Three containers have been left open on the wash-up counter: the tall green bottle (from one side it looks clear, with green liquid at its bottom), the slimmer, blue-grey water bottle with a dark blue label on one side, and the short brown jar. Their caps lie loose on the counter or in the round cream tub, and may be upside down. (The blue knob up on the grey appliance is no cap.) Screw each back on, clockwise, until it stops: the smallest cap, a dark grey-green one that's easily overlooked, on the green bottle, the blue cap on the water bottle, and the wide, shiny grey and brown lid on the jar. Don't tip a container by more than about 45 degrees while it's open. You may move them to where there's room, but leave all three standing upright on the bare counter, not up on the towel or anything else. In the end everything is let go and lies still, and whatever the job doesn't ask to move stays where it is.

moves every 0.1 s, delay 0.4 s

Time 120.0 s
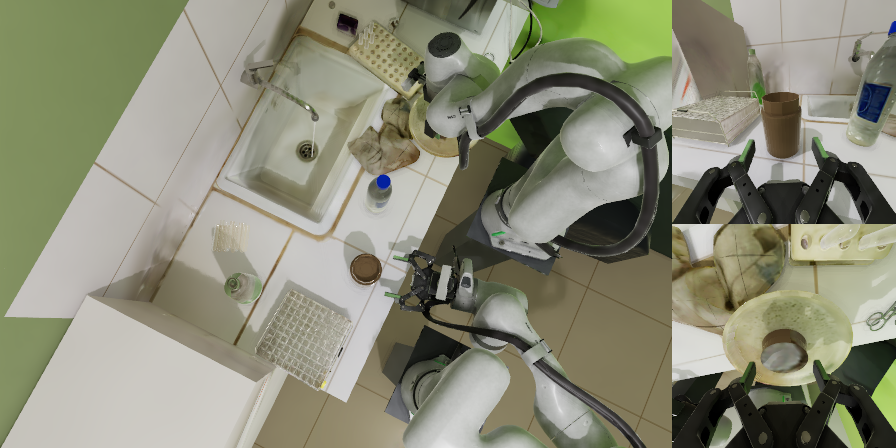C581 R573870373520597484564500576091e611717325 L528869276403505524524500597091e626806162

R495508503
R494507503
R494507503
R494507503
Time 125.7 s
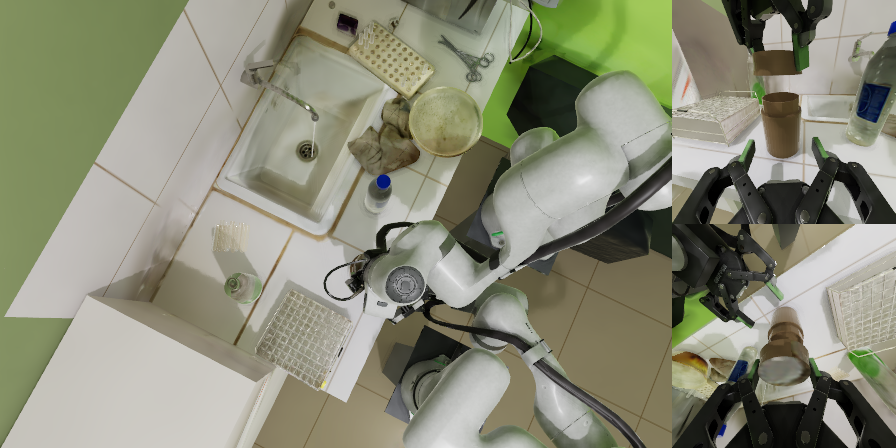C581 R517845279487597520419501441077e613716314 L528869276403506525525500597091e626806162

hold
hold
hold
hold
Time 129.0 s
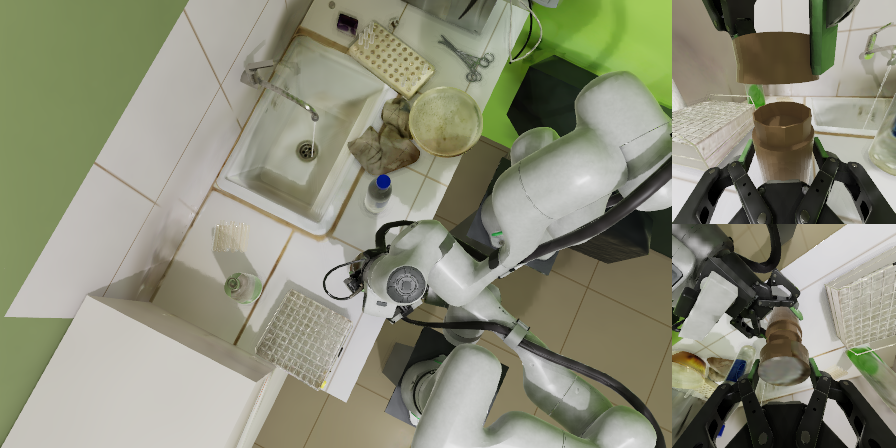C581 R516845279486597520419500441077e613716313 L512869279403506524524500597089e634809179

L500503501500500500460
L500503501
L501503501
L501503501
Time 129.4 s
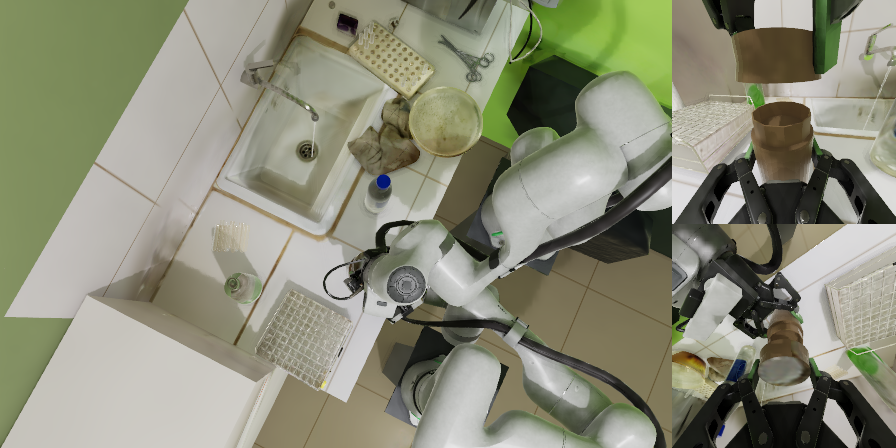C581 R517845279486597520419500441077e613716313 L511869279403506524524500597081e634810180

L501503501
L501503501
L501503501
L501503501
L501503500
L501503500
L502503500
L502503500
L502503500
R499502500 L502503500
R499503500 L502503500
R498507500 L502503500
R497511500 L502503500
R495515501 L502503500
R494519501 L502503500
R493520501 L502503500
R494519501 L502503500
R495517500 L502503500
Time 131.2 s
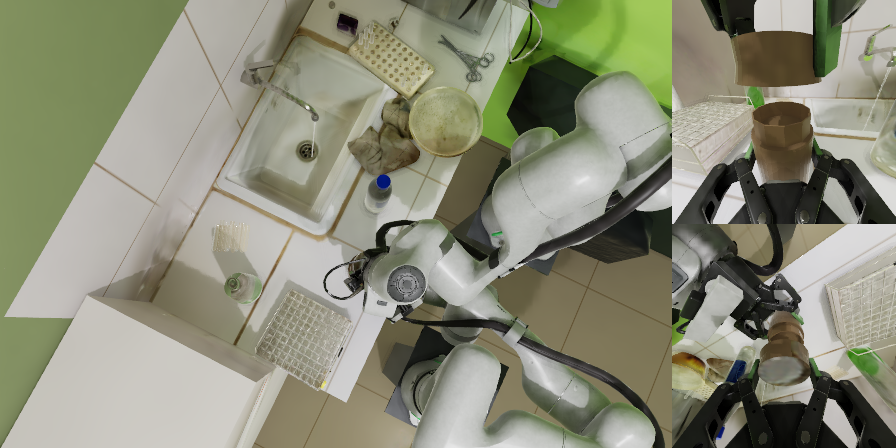C581 R517846280486597519419500442077e612716313 L510869279403505525525500597081e634810180

R495515500 L502503500
R496514500 L502503500
R496513500 L502503500
R496513500 L502503500
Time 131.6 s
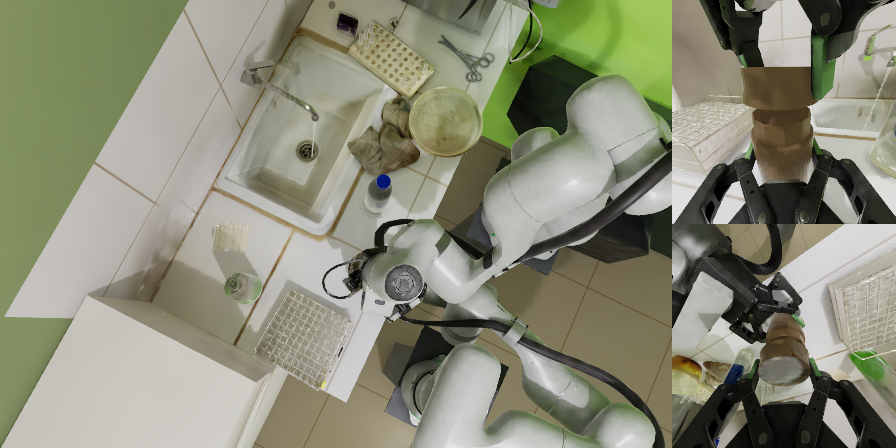C581 R516851280486597519419500442077e608716312 L510869279403505525525500597081e634810180

R497513500 L502503500
R497515500 L502503500
R497516500 L502503500
R498517499 L502503500
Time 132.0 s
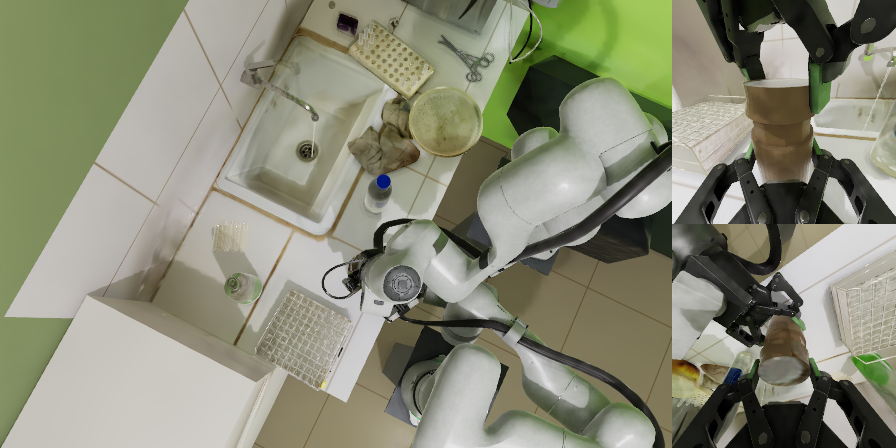C581 R516854280486597520419500442077e606717311 L510869279403505525525500597081e634810180

R499517500 L502503500
R499515500 L502503500
R500513500 L502503500
R499509500 L502503500
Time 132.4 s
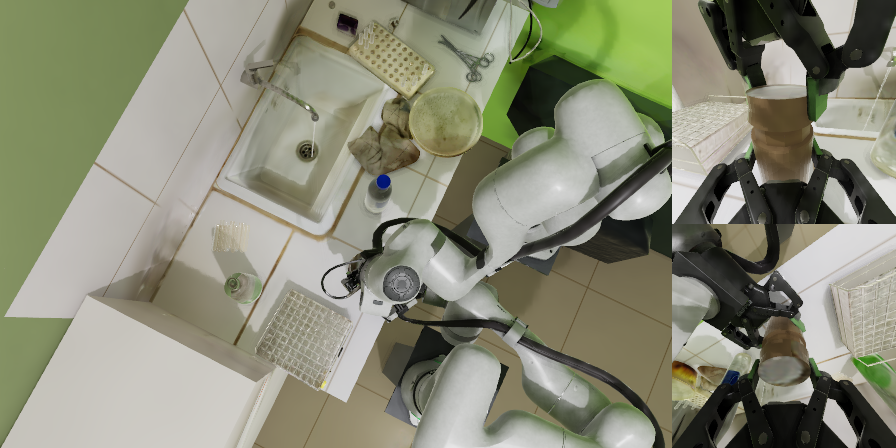C581 R515856280485597519419499442077e603717310 L510869279403505525525500597081e634810180

R499507500 L502503500
R499506500 L502503500
R499506500 L502503500
R499506500 L502503500
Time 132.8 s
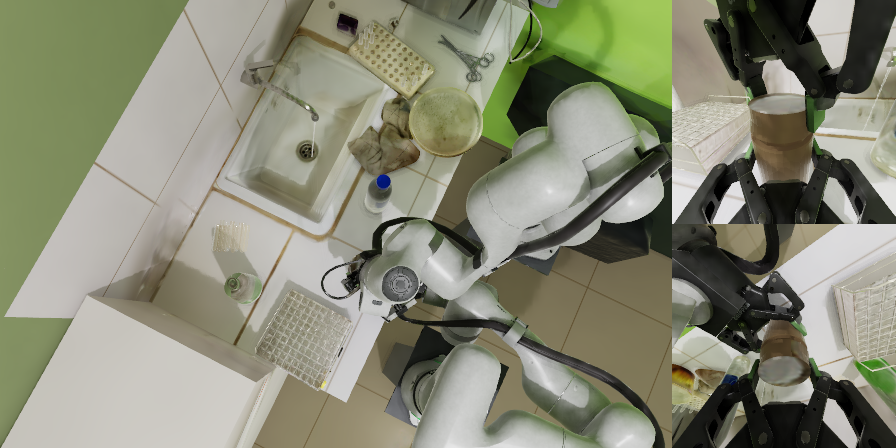C581 R515859280485597519419499442077e601717309 L510869279403505525525500597081e634810180

R500505500 L502503500
R500504500 L502503500
R500504500 L502503500
R500504500 L502503500
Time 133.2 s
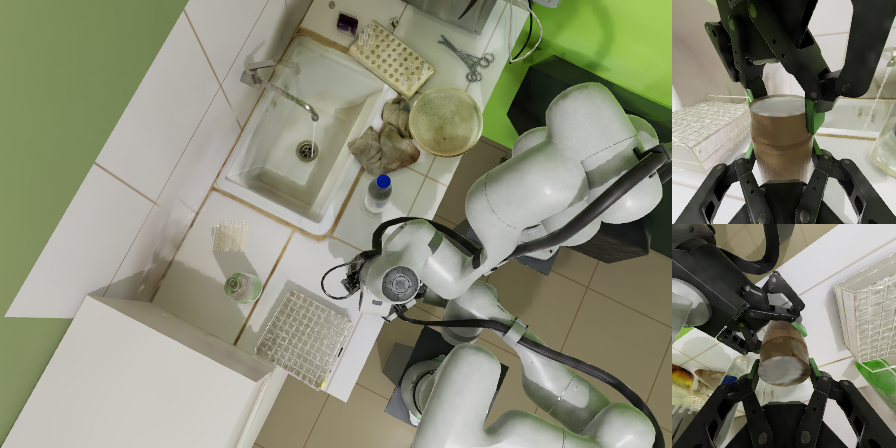C581 R515859280485597519419499442077e601717309 L510869279403505525525500597081e634810180

R500502500500500499515 L502503500
R500500500500500499515 L502503500
R500500499497500497515 L502503500
R500499498494500495509 L502503500
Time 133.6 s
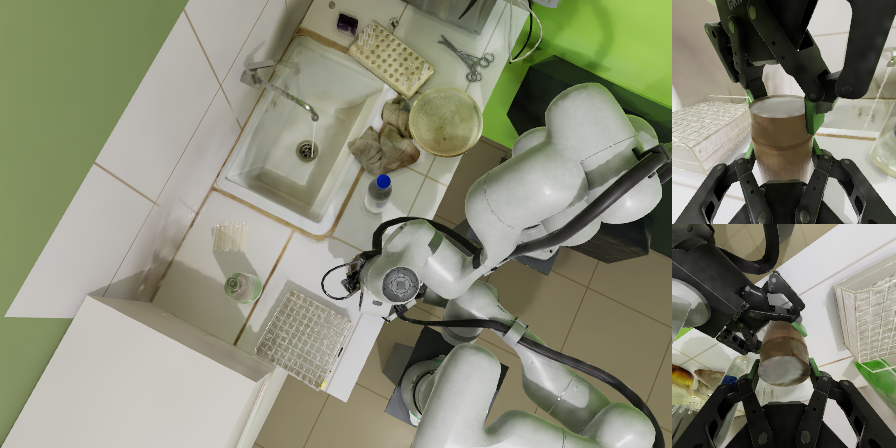C581 R515859280485597520419499442077e600717309 L510869279403505525525500597081e634810180

R500497496489500491500 L502503500
R500496496484500488500 L502503500
R498495496484499489500 L502503500
R497494495486499491500 L502503500
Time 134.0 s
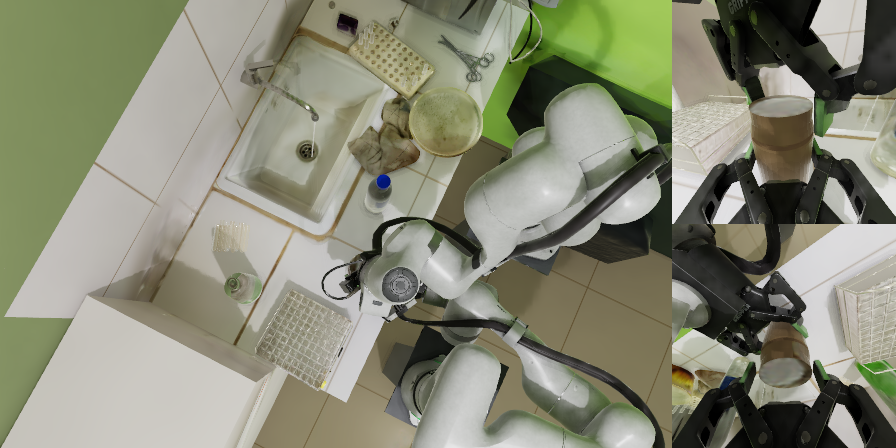C581 R516860280487597519419500442091e600718309 L510869279403505525525500597081e634810180

R497494493490498494500 L502503500
R499494492494498496500 L502503500
R500494492496498497500 L502503500
R500494492497498498500 L502503500
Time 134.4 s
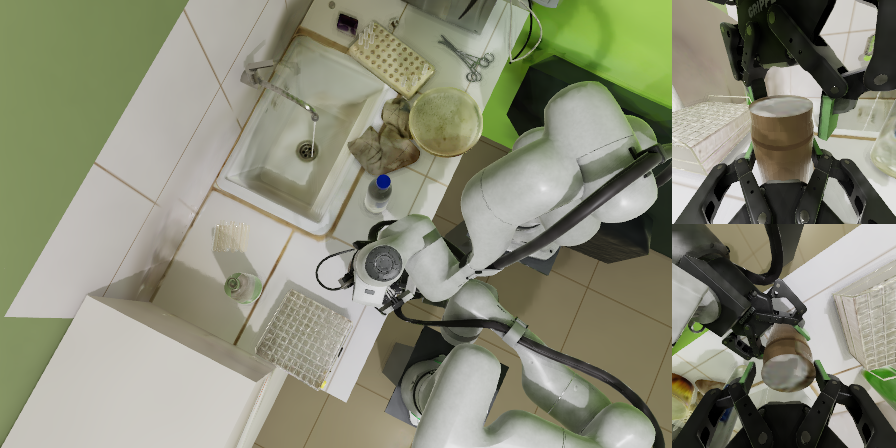C581 R516860280497600505418501443091e599718310 L510869279403505525525500597081e634810180

R500494492497498498460 L502503500
R500494493498499498460 L502503500
R500495495498499498460 L502503500
R501496497499499498460 L502503500
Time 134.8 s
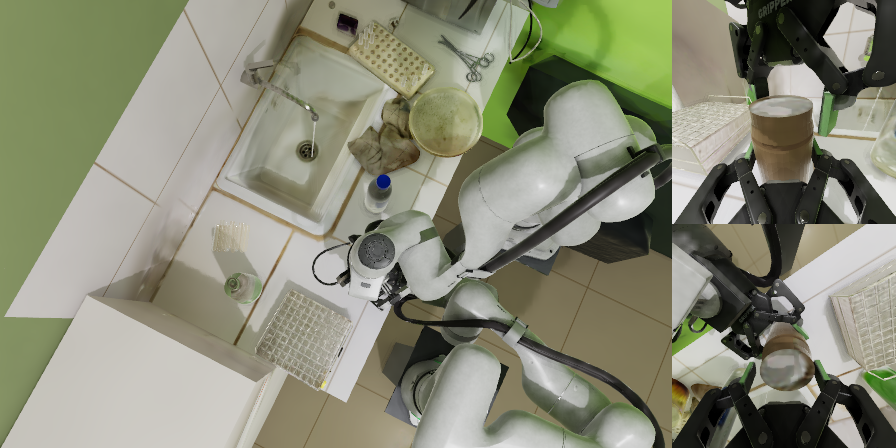C581 R516860280498600502418500443091e599718310 L510869279403505525525500597081e634810180

R501498498499499499460 L502503500
R501499498500500500460 L502503500
R501499498500500500460 L502503500
R501499498 L502503500
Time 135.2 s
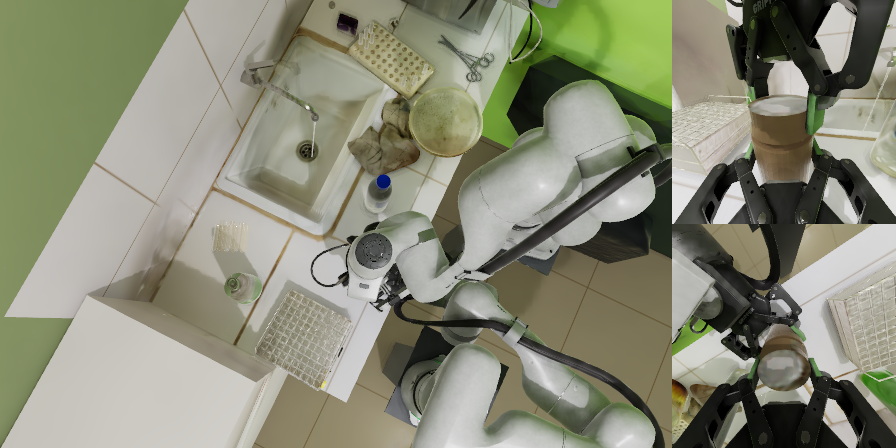C581 R516859279500600500419500442077e599718310 L510869279403505525525500597081e634810180

R501499498 L502503500
R501499498 L502503500
R501499498 L502503500
R501499498 L502503500
R501499498 L502503500
R501499498 L502503500
R501499498 L502503500
R501500498 L502503500
R501500498 L502503500
R501500498 L502503500
R501500498 L502503500
R501500498 L502503500
R501501498 L502503500
R501501498 L502503500
R501501498 L502503500
R501501498 L502503500
R501501498 L502503500
R501501498 L502503500
R501501498 L502503500
R501501498 L502503500
R501514498 L502503500
R501515498 L502503500
R501517498 L502503500
R501517498 L502503500
R501517498500518501490 L502503500
R501518498500536501490 L502503500
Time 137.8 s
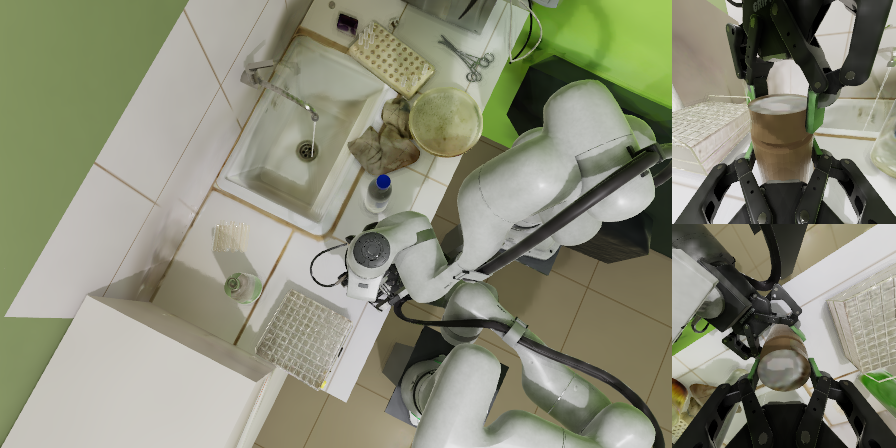C581 R516860279501600500419501441077e599718310 L510869279403505525525500597081e634810180

R501518498500551500490 L502503500
R501518498500558500490 L502503500
R501518498500561501490 L502503500
R501517498500562501490 L502503501
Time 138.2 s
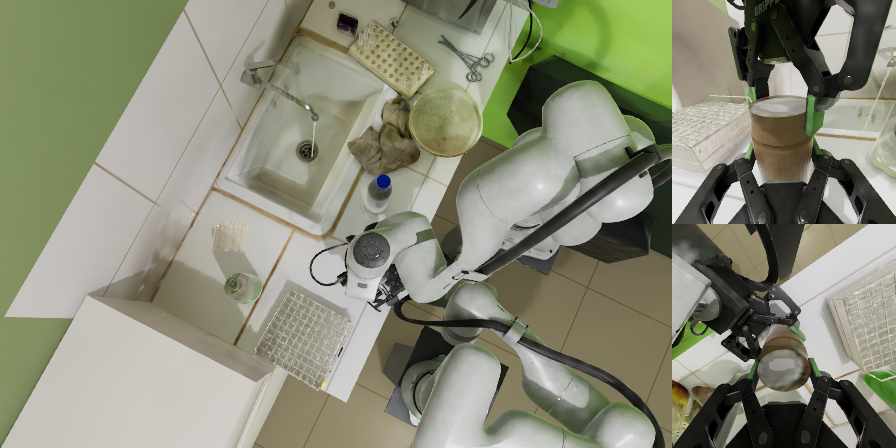C581 R516860279501600500412501452077e598718310 L510869279403505524524500597081e634810180

R501517498500563501490 L503503501
R500515498500562501490 L503503501
R500513498500562501490 L503503501
R499512498500562501490 L503503501
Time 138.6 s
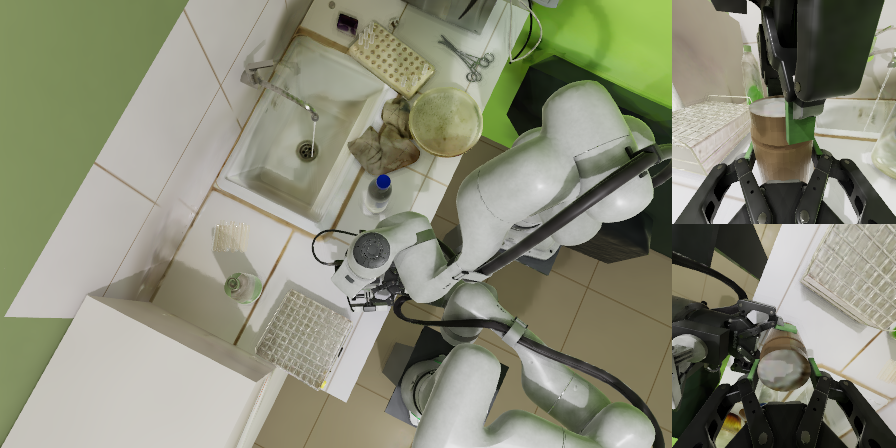C581 R516860279501600500400501509077e598718310 L510869279403505524524500597081e634811180

R499513499500563501490 L503503501
R499514499500577501490e488503494 L503503501
R498516499500594501490e486504494 L503503501
R498517499500599501490e485504493 L503503501
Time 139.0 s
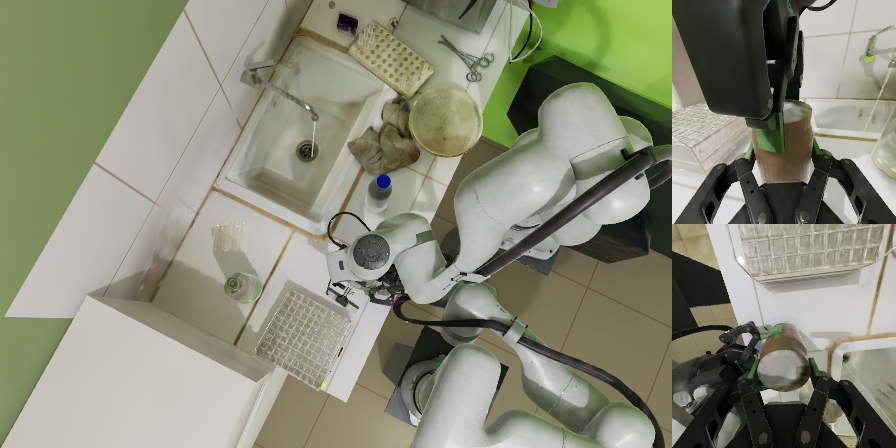C581 R516861278502600500417501555077e597718309 L510869279403505524524500597081e634811180

R498519499501599501490 L503503501
R497520500501597501490 L503503501
R497520500501606501490e482505493 L503503501
R497521500501624501490e481505492 L503503501
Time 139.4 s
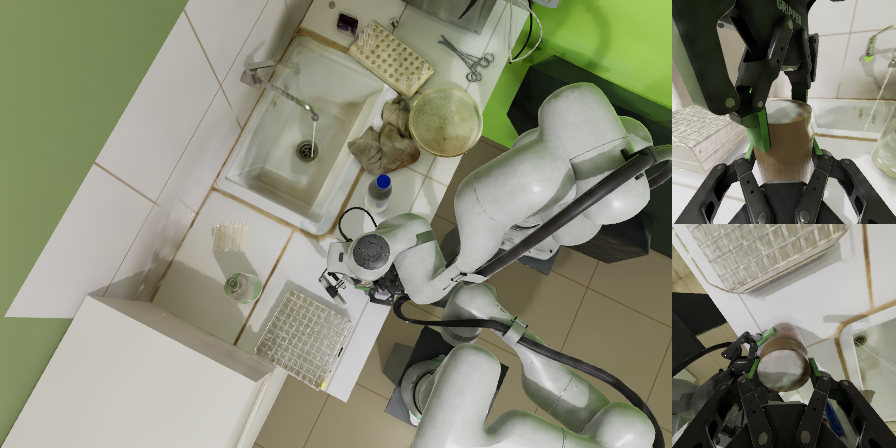C581 R516861278502600500450501587077e597718309 L510869279403505524524500597081e634811180

R497523501501630501490e479506492 L503503501
R496524501501630501490e478506492 L503503501
R497526502501628501490e477506491 L503503501
R497525502501625501490e478506492 L503503501
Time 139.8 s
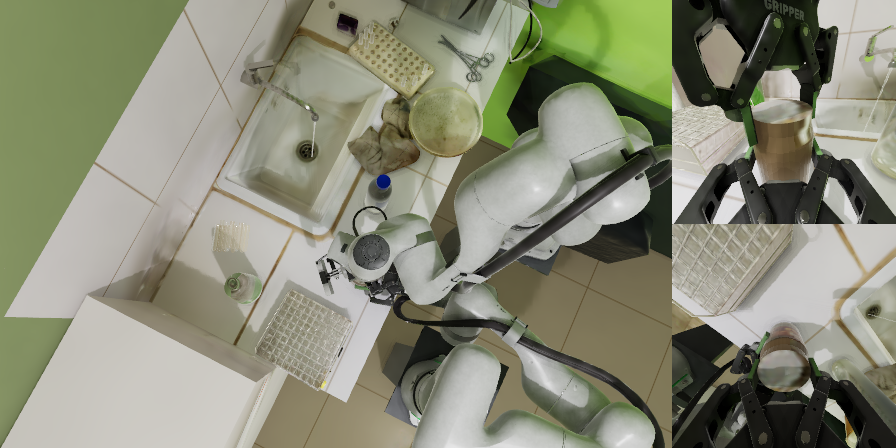C581 R517861278502600499481501598077e597718309 L510869279403505524524500597081e634811180

R497526503501623501490e477506492 L503503501
R500500500500500500460 L503502501
R500500500500500500460 L504502501
R500498501500487500460 L504502501
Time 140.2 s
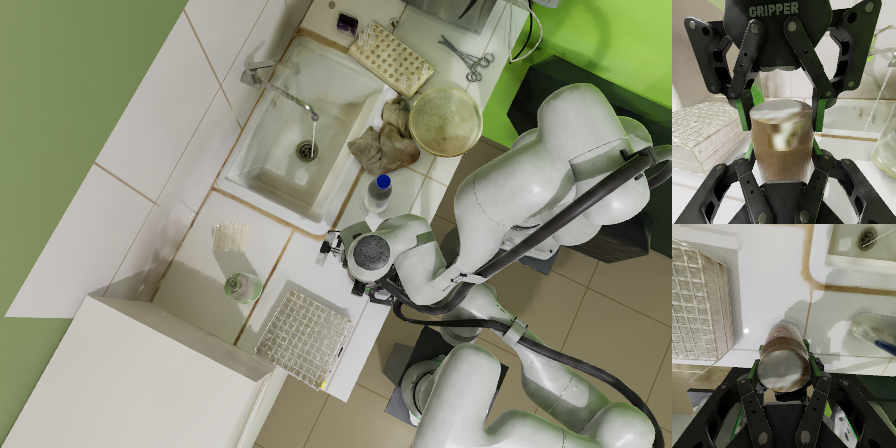C581 R516862277501600499548500588078e597718309 L510869279403505525525500597081e634811180

R500498501500488500460 L504502501
R500498501500501500460 L504502501
R500498501500512500490 L504502501
R500498501500520500490 L504502501
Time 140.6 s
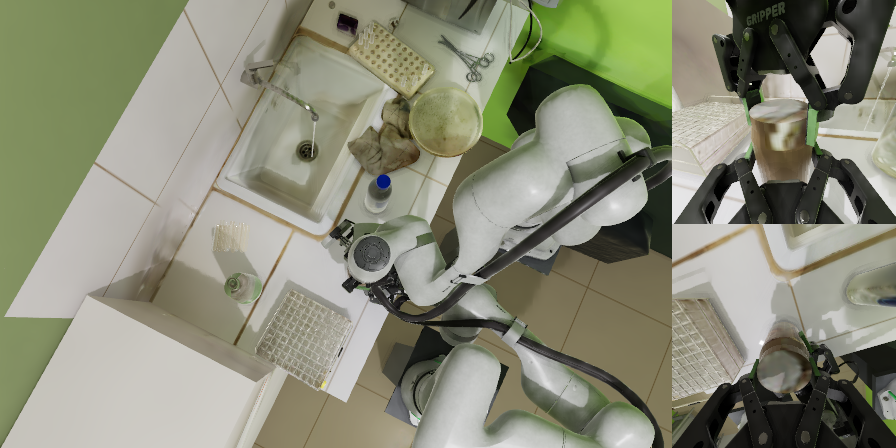C581 R516862277501600499567500574075e596718308 L510869279403504525525500597081e634811180

R500498501500526500490 L504502501
R500499501500528500490 L504502501
R500500500500500500490 L504502500
R500500500500500500490 L504502500
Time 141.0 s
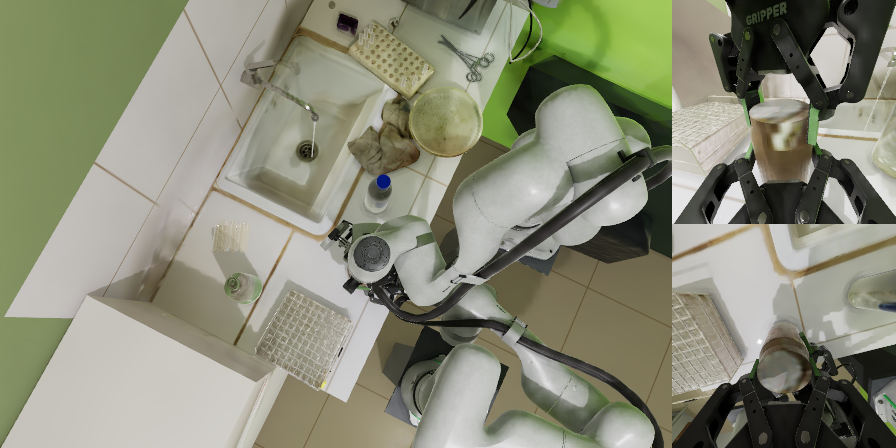C581 R516862277501600499570500571075e596718308 L510869279403504525525500597081e634811180

L504502500
L504502500
L504502500
R500500500500500500516 L504502500500500499514
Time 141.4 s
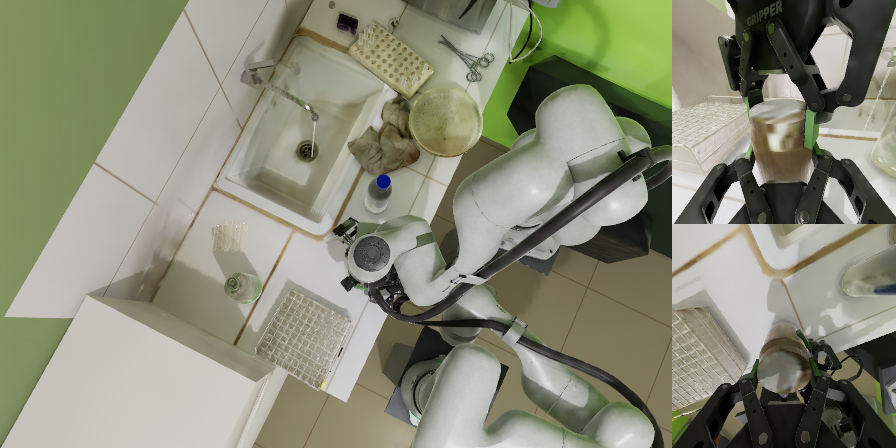C581 R517862277501600499576500565075e596718308 L510869279403504525525500597081e634811180

R500500500500500500516 L504502500500500499510
R500500500500500500516 L504502500500500499510
R499500501500500500510 L503501500500500499506
R498500506 L499496498
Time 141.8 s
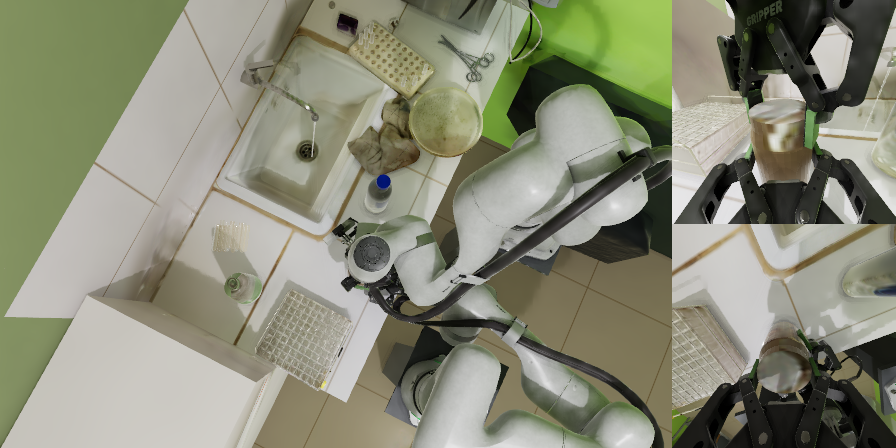C581 R517862277501600499576500565075e596718308 L510869279403504525525500597081e634811180

R497501508 L497494497
R498501508 L497494497
R499501505 L497494497
R500501502 L498495497
